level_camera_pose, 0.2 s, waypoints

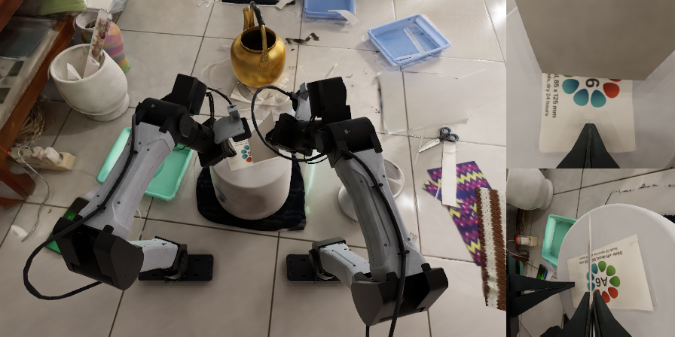R 30 578 377, -61 67 42, 76 65 6, 4. L -65 632 367, 54 83 15, 28 -2 -96, 0. Camera 864, -2 89 46, 100 2 0
R508644344439567542576565506004 L484658342554583515528498404000

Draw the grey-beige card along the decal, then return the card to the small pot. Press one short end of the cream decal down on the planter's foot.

R508644345440567543576565506000 L484658342554583515529498404000
